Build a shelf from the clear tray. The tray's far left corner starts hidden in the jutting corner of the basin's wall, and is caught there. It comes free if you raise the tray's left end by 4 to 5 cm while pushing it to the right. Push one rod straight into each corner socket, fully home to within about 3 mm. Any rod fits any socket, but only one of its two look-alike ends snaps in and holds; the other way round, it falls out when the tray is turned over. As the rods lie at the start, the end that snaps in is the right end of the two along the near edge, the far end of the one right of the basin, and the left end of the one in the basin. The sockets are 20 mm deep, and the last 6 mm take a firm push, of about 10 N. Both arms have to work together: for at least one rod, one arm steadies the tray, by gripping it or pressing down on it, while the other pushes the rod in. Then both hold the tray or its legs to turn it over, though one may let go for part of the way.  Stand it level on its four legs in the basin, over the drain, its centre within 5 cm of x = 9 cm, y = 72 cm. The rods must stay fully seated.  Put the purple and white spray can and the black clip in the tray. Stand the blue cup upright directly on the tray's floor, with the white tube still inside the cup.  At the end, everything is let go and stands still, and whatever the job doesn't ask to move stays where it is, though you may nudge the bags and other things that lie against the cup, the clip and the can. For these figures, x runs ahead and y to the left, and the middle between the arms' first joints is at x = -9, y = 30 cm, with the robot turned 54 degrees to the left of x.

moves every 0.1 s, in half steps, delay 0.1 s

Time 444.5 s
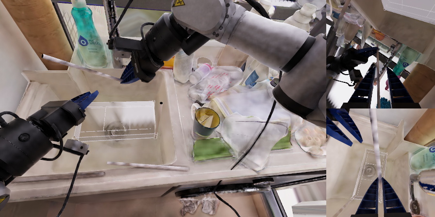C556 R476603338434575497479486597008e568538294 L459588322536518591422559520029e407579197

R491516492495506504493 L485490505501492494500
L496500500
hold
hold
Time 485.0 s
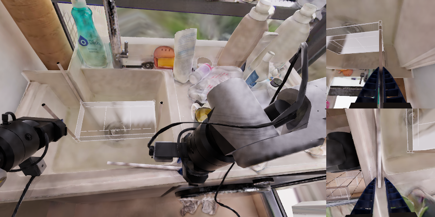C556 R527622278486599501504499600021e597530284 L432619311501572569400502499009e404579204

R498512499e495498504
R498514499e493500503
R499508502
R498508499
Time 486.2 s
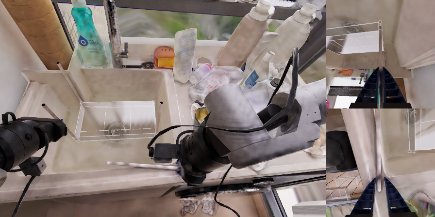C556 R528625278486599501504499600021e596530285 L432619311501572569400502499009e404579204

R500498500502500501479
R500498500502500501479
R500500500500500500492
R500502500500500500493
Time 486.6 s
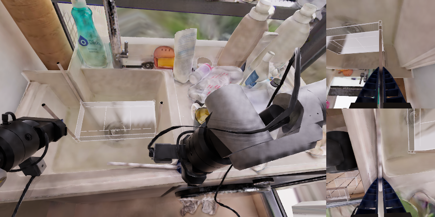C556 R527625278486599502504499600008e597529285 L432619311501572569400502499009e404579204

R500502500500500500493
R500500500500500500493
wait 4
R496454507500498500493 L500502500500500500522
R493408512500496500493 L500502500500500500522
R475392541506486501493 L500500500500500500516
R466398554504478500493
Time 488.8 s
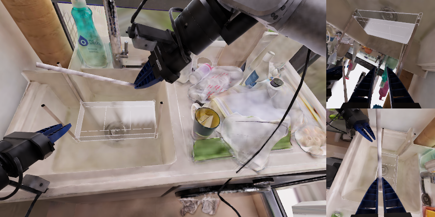C556 R488587325434574485470492595008e582531291 L447603302538543582414548514029e402565184

R422574543500498526493 L567416586534494460500
R423574542499498525493 L565418585532494459500
R455546524499500513493 L538448549519498477500
R485516505 L514480516506500494500
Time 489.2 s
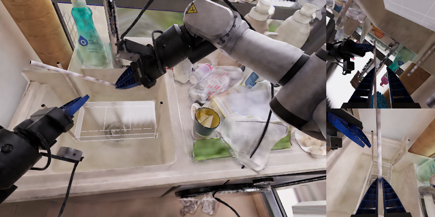C556 R475600332424563484469487594008e570543292 L459589317542516589427565523029e409578190

L500496504
L498492503
L498492503
L499492502
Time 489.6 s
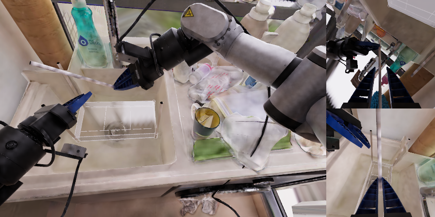C556 R474600332424563484469487594008e568544292 L459589317542517589427564522029e410580192

L499492502
L499492502
L498494503
L498494503
L499494502
L499496502
L511498528503498499500
L525502555
L533502565
L532502567504500500500
L520500540
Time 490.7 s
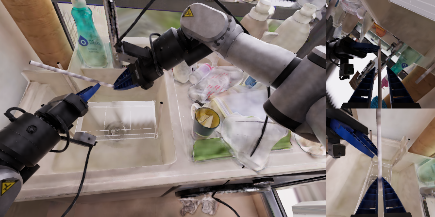C556 R474600332424563484469487594008e568544292 L464591329541516590426564522029e416587200

L509496512
hold
hold
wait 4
L501498503501500498470
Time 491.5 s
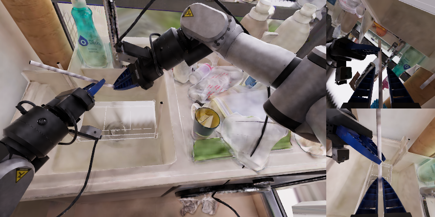C556 R474600332424563484469487594008e568544292 L465591330541515590426564523029e418589204

L501498503501500498471
L500500500500500500484
L500500500500500500492
L500500500500500500492
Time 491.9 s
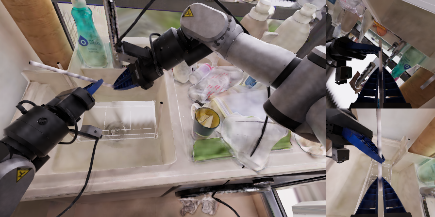C556 R474600332424563484469487594008e568544292 L465590330541514590427564523009e418589204

L500500500500500500492
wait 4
R500500500500500500523
R500500500500500500523
R500500500500500500516
hold
hold
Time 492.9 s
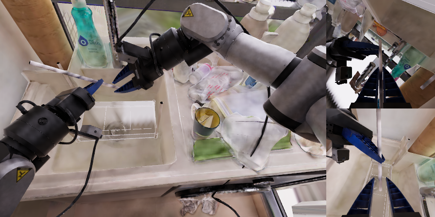C556 R474600332424563484469487594030e570543292 L465590330541514590427564523009e418589204

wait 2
R533470499498504499500
R567440502498508496500
R582424492498518492500
R574424475497528489500
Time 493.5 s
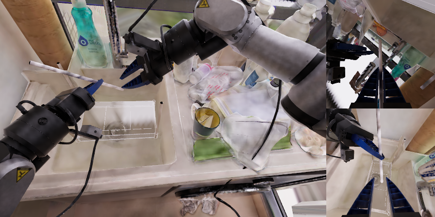C556 R484590332425565489477491597030e581538290 L465590330541514590427564523009e418589205

R576428469499530490500 L520520505493506519492
R581430472499532490500 L538540511485512540492
R585464510502538497500 L560546521484514544492
R587494546505542503500 L570554527487514544492
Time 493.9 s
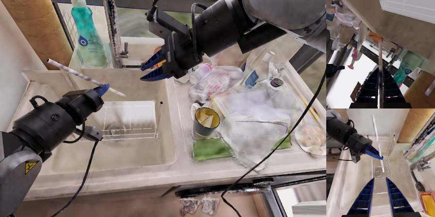C556 R498577328427568504499493600030e599528283 L470597332541529586417551522009e420590210

R590520563502546508500e560508448 L577562531487518544492
R587526568504544509500e548516452 L579562535487520544492e528502599
R552520537500526504500 L583550549492524535492
R519510507499506502500 L585540560497530528492
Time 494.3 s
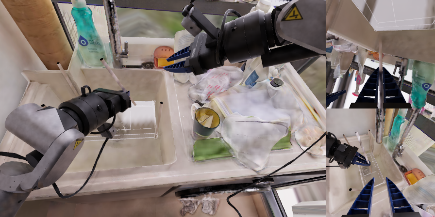C556 R514579340428564528529491595030e610527274 L485611339539550577408526530009e427592229

L580536568499532528492
L579534570499532528492
L577540569499532525492
L575546565500530523492e544436607
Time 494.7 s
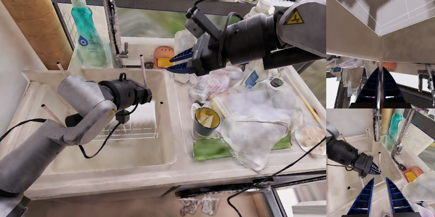C556 R515580341428564528530491595030e611527273 L504621353546561564416506554009e433585252

L542526538501516514492e527458563
L510502514501504506492
hold
hold
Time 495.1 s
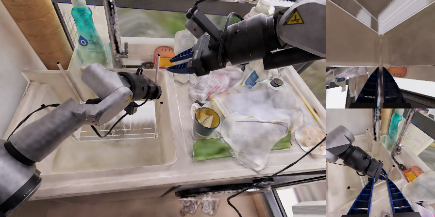C556 R515580341428564528530491595030e611527273 L509625358546564561419501559009e437579262

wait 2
L499506502
L498510503
L498512503
L499508502
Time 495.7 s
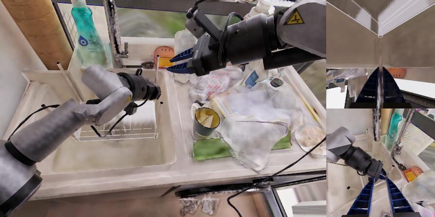C556 R515580341428564528530491595030e611527273 L509627359546564561419502559009e437579262

L500506500
L502508501
L501510498e494492506
L501510498e493492507
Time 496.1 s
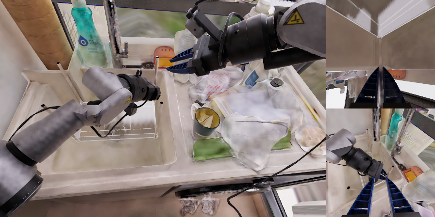C556 R515580341428564528530491595030e611527273 L509628358546564561419502559009e437579262

L497504501
hold
hold
hold
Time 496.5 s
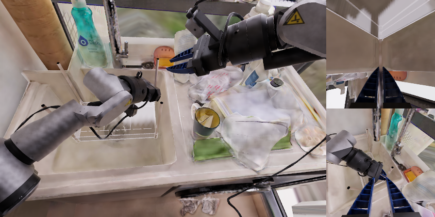C556 R515580341428564528530491595030e611527273 L509629359546564561419502559009e437578263

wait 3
L501500503
L500502504
L499504502
L501506498
L503508499
L501510498
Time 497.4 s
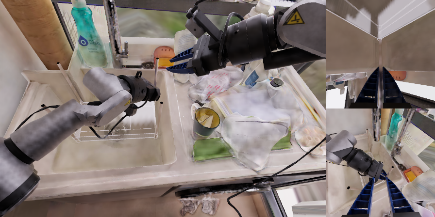C556 R515580341428564528530491595030e611527273 L509629359546564562419501559008e437578263

L499512497
L500500500
L500500500500500500492
hold
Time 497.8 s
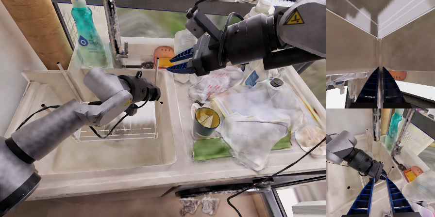C556 R515580341428564528530491595030e611527273 L509629360546563562419501559008e437578263

hold
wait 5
L501502498
L502500497499500502492
L499500497
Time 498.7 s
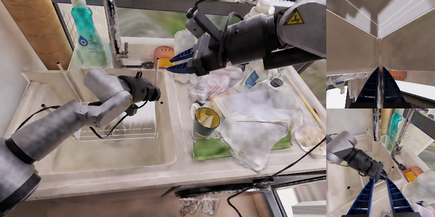C556 R515580341428564528530491595030e611527273 L509629359546563562419501559009e437578263

L497500498
L499500497
L500500496
L498500496e491494504
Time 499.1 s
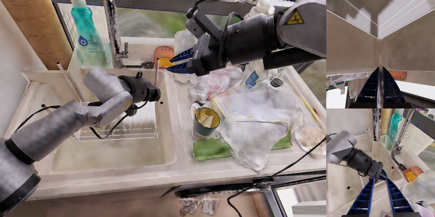C556 R515580341428564528530491595030e611527273 L509629359546564562419501559009e437578263

L494500499e490492505
L497498501
L504498498
L501498498
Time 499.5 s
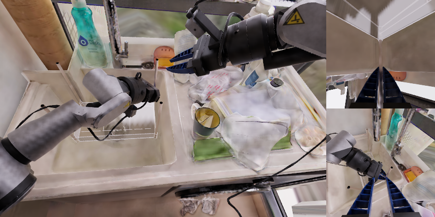C556 R515580341428564528530491595030e611527273 L509629358546564562419501559009e435578263

L498500496
L498502496
L500502496
L500500496
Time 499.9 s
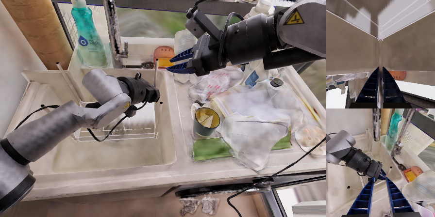C556 R515580341428564528530491595030e611527273 L508629358546564562419501559009e435578263

L498500496
L498502499
hold
hold
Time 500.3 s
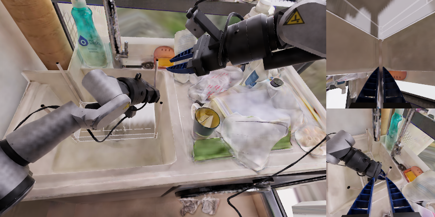C556 R515580341428564528530491595030e611527273 L508629357546564562419501559009e435578262

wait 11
L499500502
L500498504
L500498504
L499498506
L500498507
L500496507
